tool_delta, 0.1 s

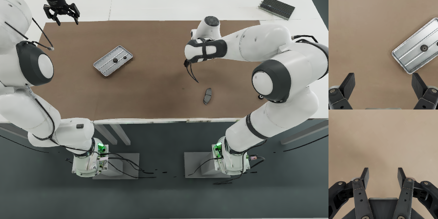R 152 881 719, -16 98 13, 62 0 79, 56. L -497 665 794, -3 100 -1, 99 3 11, 87. Camera 957, 0 91 42, 100 0 0

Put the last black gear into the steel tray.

R441509478500502500499
